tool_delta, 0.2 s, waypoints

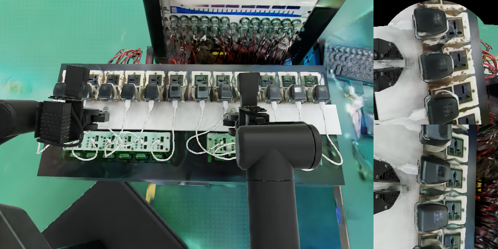R 145 695 284, -2 87 50, 100 0 4, 15. L -261 706 295, 7 90 43, 99 0 -15, 15. Camera 724, 0 94 35, 100 0 0

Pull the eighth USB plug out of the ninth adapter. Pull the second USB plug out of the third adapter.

R500500500500500500513 L500500500500500500512
